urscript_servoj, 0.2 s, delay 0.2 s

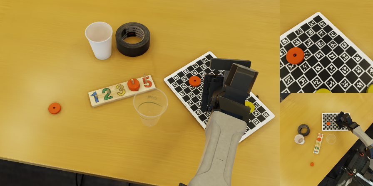R joints -22 124 104 -25 -9 -15, 527 -194 60, 71 -11 -70, -9 -99 7, 53. Camera 142 6 755, 50 4 -86, 6 -100 -1
servoj([-0.3815, 2.1719, 1.8231, -0.4412, -0.1593, -0.2574])
rq_move(71)

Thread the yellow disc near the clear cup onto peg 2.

servoj([-0.3754, 2.2427, 1.8522, -0.4527, -0.1403, -0.2482])
rq_move(70)
